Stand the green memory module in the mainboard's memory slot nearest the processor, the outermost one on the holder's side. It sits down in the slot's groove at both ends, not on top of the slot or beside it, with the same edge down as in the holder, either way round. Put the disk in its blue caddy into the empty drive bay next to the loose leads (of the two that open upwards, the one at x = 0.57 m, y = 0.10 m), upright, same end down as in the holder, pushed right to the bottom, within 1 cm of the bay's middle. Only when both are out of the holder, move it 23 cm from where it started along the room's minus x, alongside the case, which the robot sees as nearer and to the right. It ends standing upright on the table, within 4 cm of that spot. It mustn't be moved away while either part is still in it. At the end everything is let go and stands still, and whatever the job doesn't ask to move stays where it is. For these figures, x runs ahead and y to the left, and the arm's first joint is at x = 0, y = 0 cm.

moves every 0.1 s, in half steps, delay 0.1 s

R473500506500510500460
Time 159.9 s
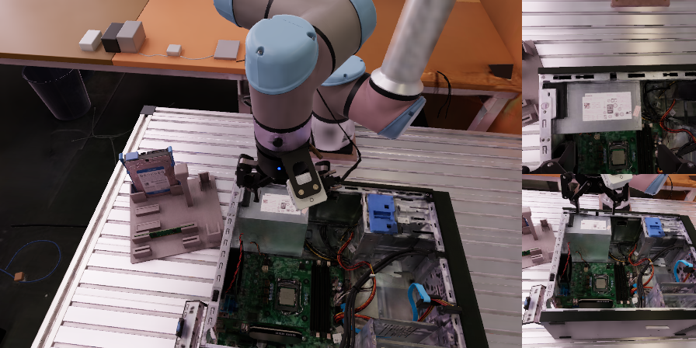C552 R509634336506600506599495485088

R447500510500520502460
R406500518498534502460
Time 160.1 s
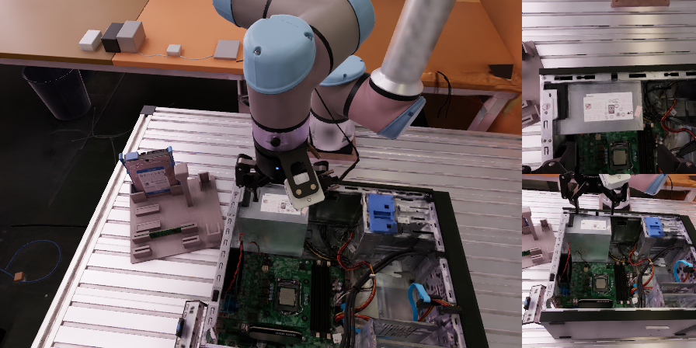C552 R505634337507600506598495480070

R386498521499540504460
R368498525499546504472
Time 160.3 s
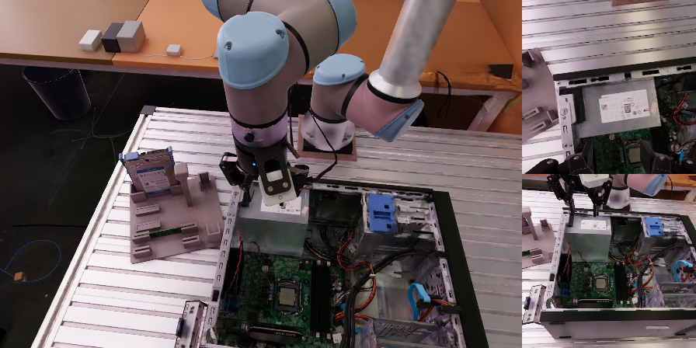C552 R495634339506600504595496468044

R366498526501546504482
R365500528501546504500
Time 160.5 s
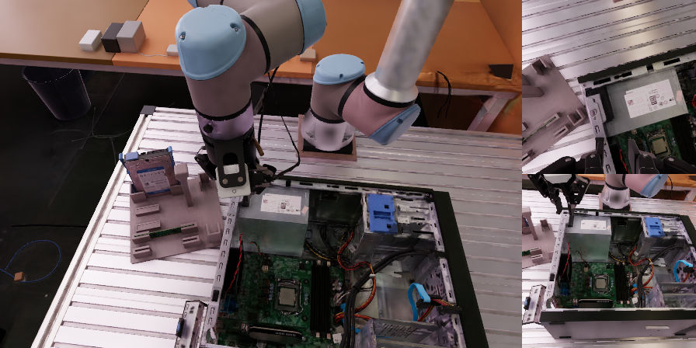C552 R483634342505600504589497455027

R365500528499546504500
R366506526499546504500
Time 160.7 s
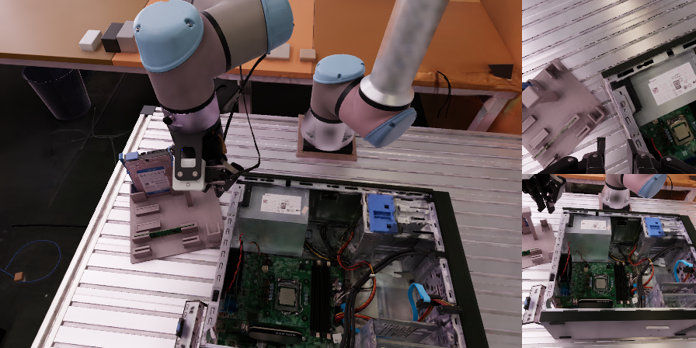C552 R471634344505600503582498443026

R366512526499546504500
R378532524501550504500
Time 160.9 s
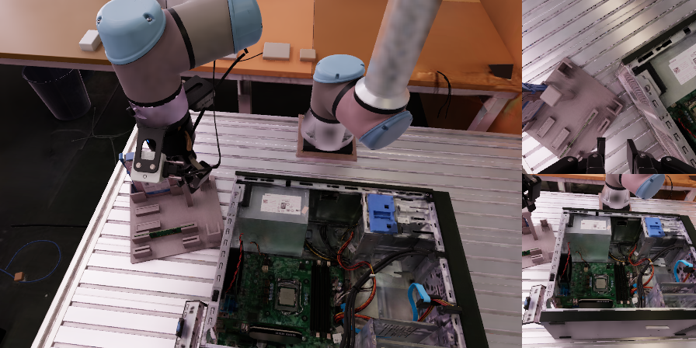C552 R459635346504600502573499431026

R388546523499554504500
R423574515499556504500
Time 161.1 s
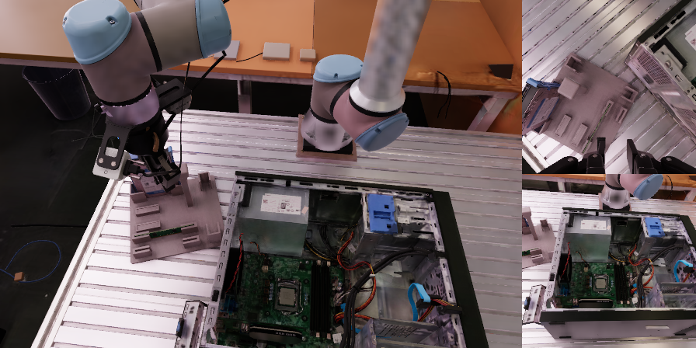C552 R451637348503600502564499423026

R447588510499556504500
R482612505501552504500
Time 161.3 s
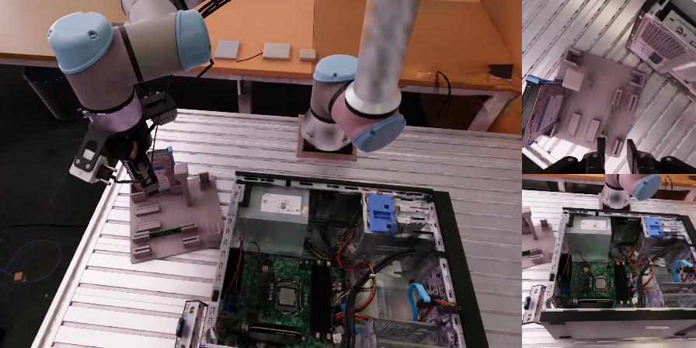C552 R444646350501600500546500411026

R490622503501550504500
R502610502500532502500
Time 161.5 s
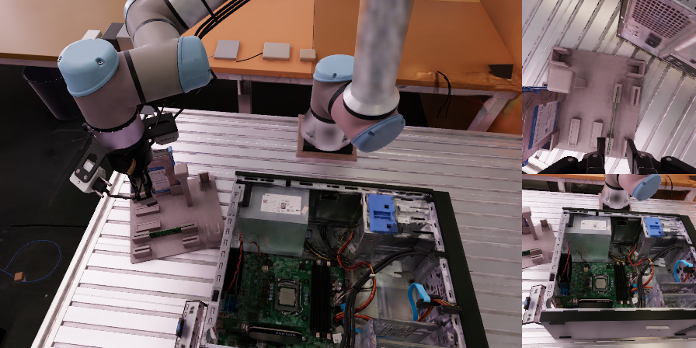C552 R442654350500600500534500406026

R500590500498518500500
R502548500
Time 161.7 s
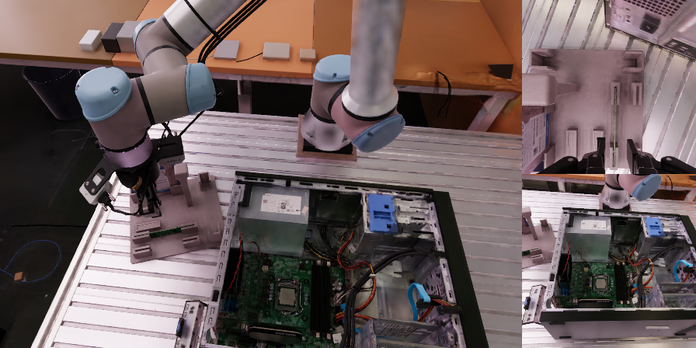C552 R443665350500600500524500403026

R500522500
hold
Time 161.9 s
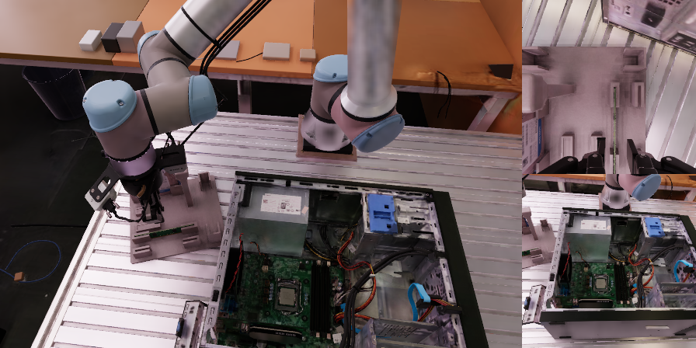C552 R443668350500600500523500403026

hold
R500522500
R500544498
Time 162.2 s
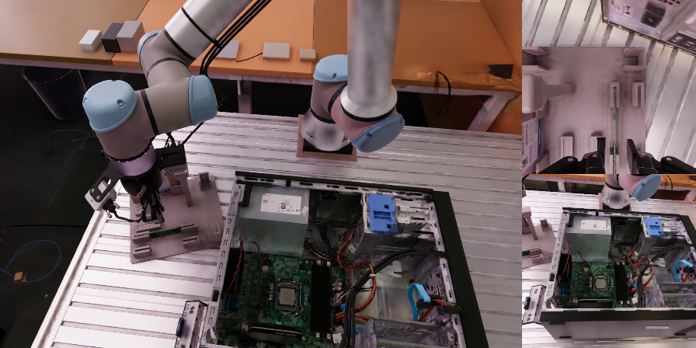C552 R443669350500600500523500403026

R502566498
R502570498
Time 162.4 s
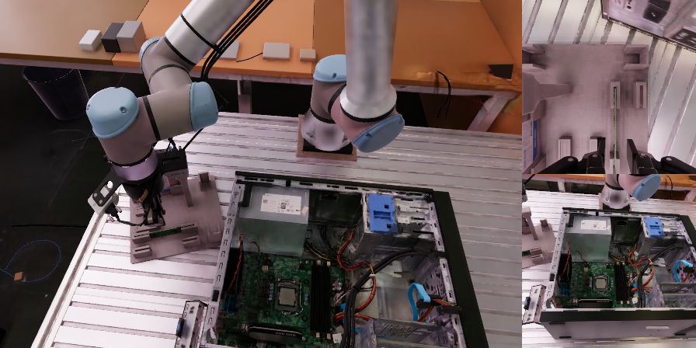C552 R442674350500600500523500403026

R502562500
R500550500
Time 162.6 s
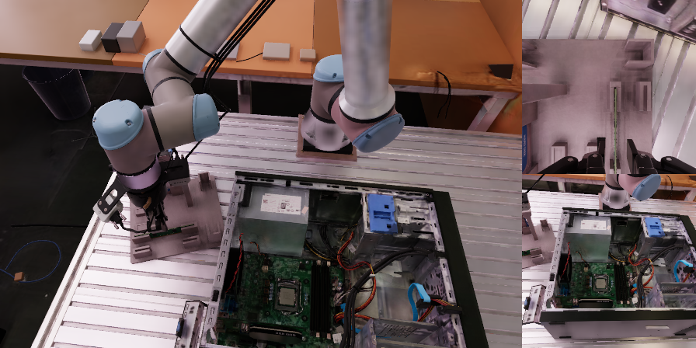C552 R443679350500600500523500403026

R500536500
R502530500
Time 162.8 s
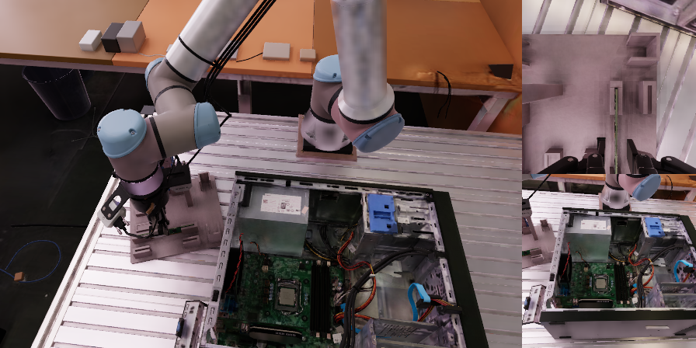C552 R443683350500600500523500403026

R502518500502498500474
R500508500502498500474
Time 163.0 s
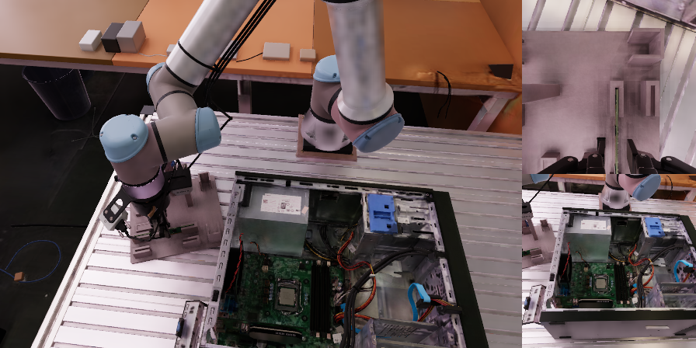C552 R443686350500600500523500403025

R500500498500500500477
R500498498500500500492
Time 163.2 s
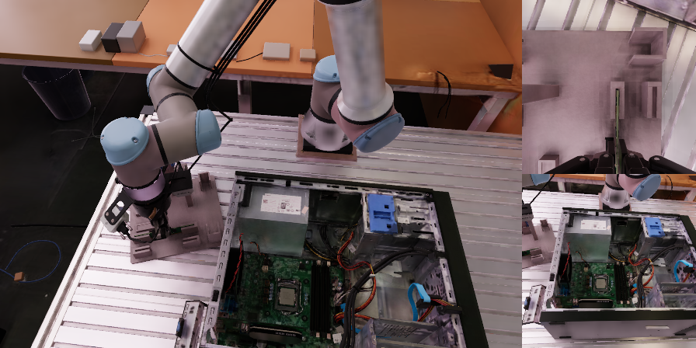C552 R443686350500600500524500403006

hold
hold
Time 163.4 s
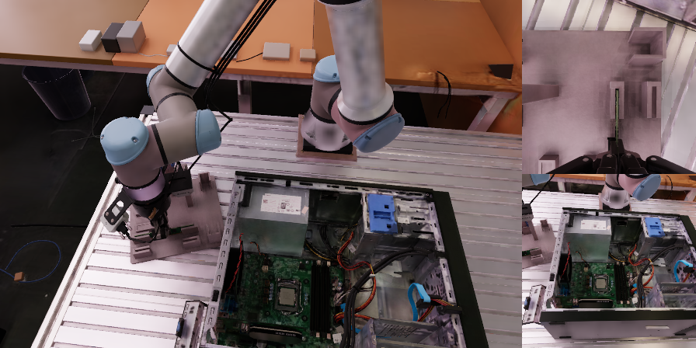C552 R443686350500600501524500403003

hold
hold
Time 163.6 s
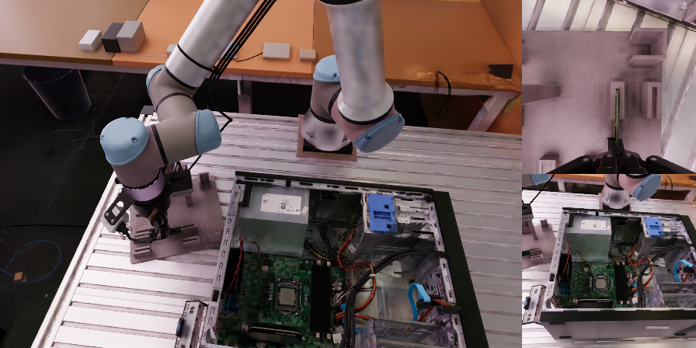C552 R443686350500600501524500403003

R498490500
R498480500
R500472500
R500472500
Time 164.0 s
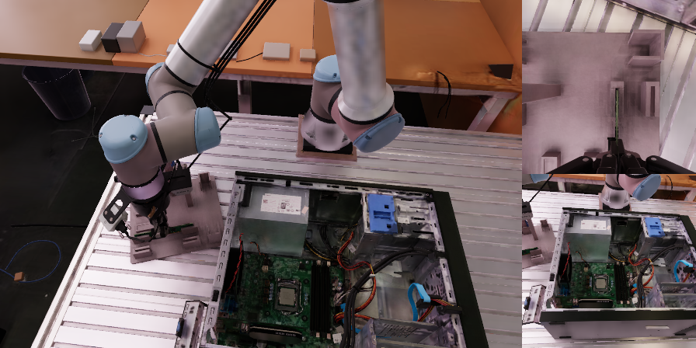C552 R443684350500600501524500403003

R500468500
R500466500
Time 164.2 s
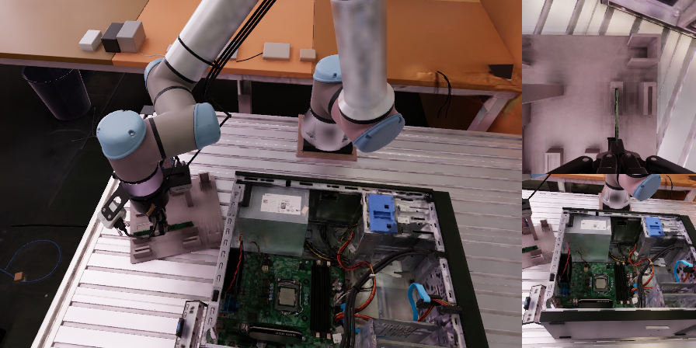C552 R443681350500600501524500403003

R500440500500494500497
R500418500500488500497
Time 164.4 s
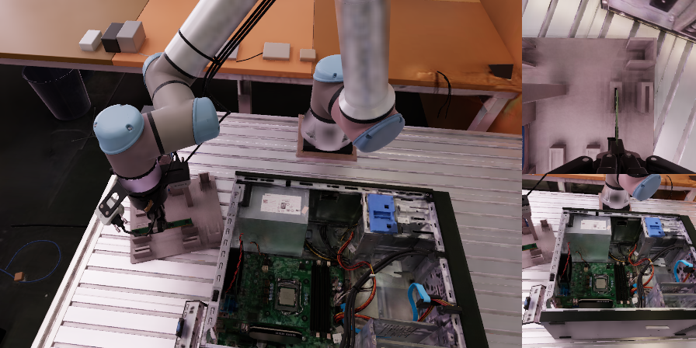C552 R443677350500600501524500403003

R500380500500478500497
R504366499500472500497
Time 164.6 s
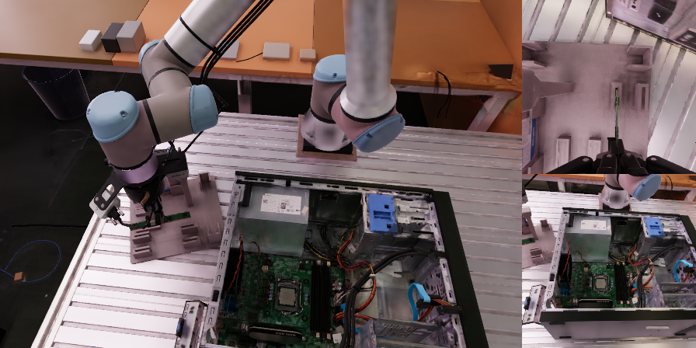C552 R443668350500600501530500405003

R521356491500464500497
R538362482500460500497
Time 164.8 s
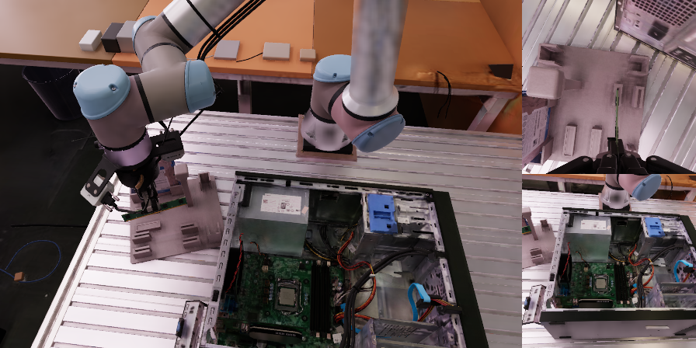C552 R443658350500600501537500407003

R572386467500458500497
R595406458498456500497
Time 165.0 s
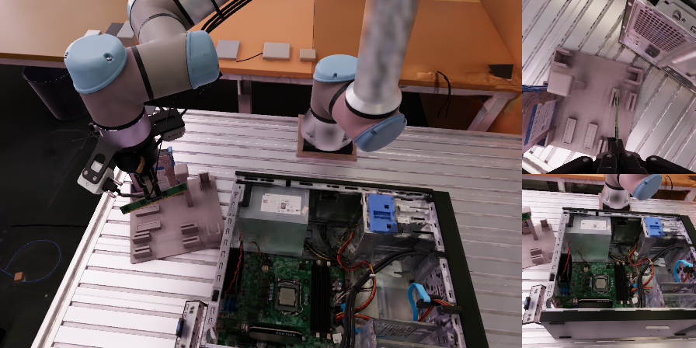C552 R449643347500600500552500414003

R619446446500458500497
R625466443500462500497
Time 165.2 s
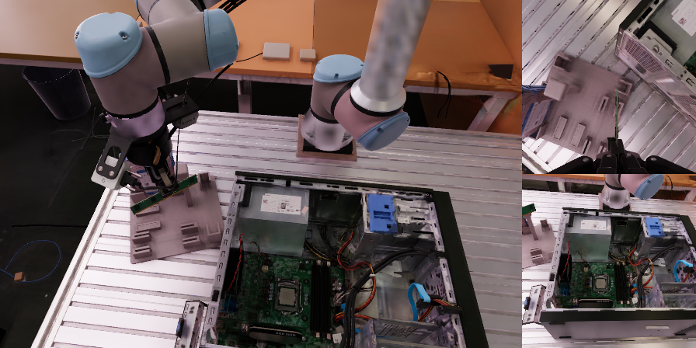C552 R456638344500600500560500420003

R633492440500466500497
R635496442500468500497
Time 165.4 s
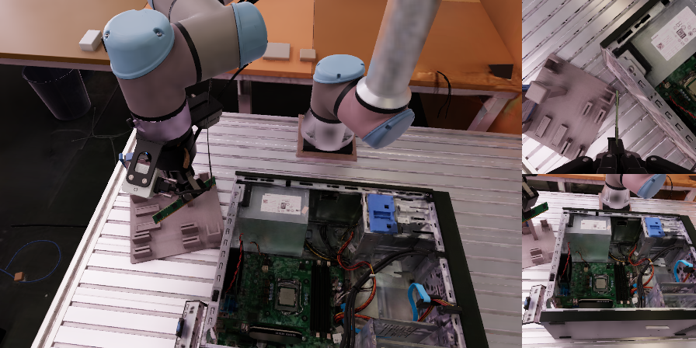C552 R471635337500600500571500430003

R635502440500468500497
R635500440500468500497
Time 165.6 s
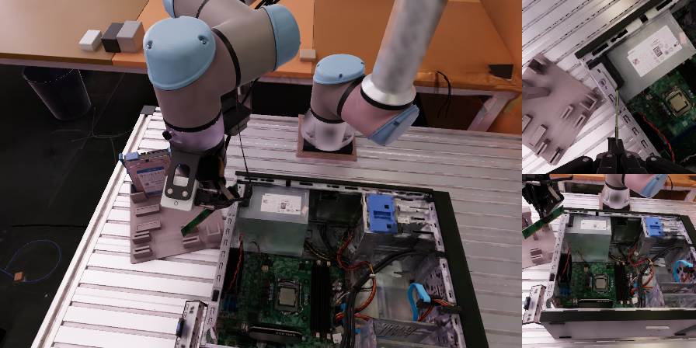C552 R483635331500600500578500437003

R633504442500468500497
R635504442500468500497
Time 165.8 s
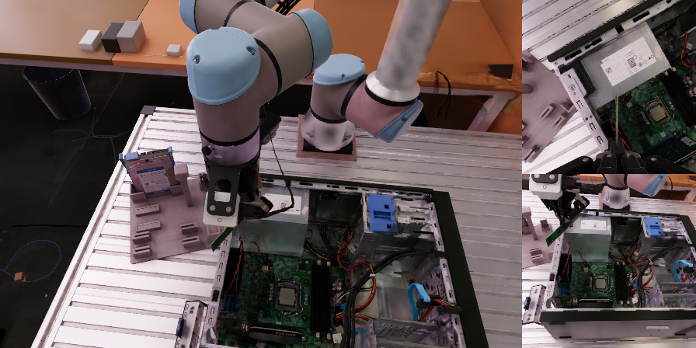C552 R495635326500600500584500445003

R631520442500464500497
R627538445500460500497
